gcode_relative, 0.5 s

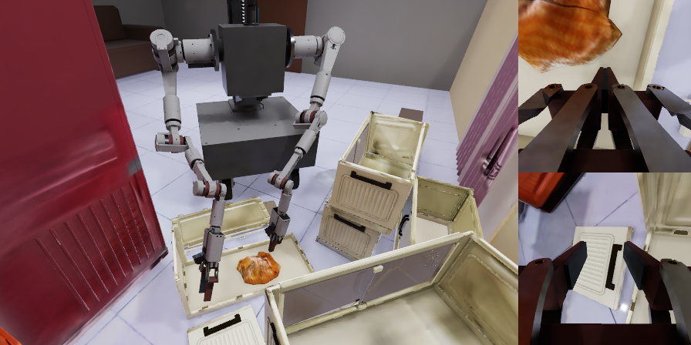R 761 -330 165, 54 -29 -79, -84 -27 -47, 44. L 541 -48 24, 6 -21 -98, -97 -24 -1, 0. Camera 1217 -275 906, -80 20 -56, 25 97 0

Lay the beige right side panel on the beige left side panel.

T1 G91 G1 X-34.4 Y-3.8 Z56.2 A-0.2 B14.1 C10.2 S45.4
